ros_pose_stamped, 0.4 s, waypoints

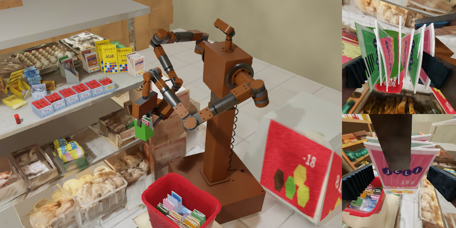R 534 118 -95, 78 55 -31, 58 -82 -1, 88. L 564 143 -69, 8 -11 -99, -81 -58 0, 68. Camera 906 1538 957, -28 -78 -56, -94 34 0
right_pose: {position: {x: 0.5337, y: 0.1179, z: -0.0954}, orientation: {x: -0.772, y: -0.243, z: -0.559, w: 0.181}}
right_gripper: {position: 0.0880}
left_pose: {position: {x: 0.5640, y: 0.1428, z: -0.0686}, orientation: {x: 0.887, y: -0.457, z: 0.060, w: 0.029}}
left_gripper: {position: 0.0677}

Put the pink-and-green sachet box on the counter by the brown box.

right_pose: {position: {x: 0.5500, y: 0.1293, z: -0.1021}, orientation: {x: -0.772, y: -0.240, z: -0.560, w: 0.179}}
right_gripper: {position: 0.0737}
left_pose: {position: {x: 0.5617, y: 0.1386, z: -0.0703}, orientation: {x: 0.885, y: -0.460, z: 0.060, w: 0.032}}
left_gripper: {position: 0.0617}
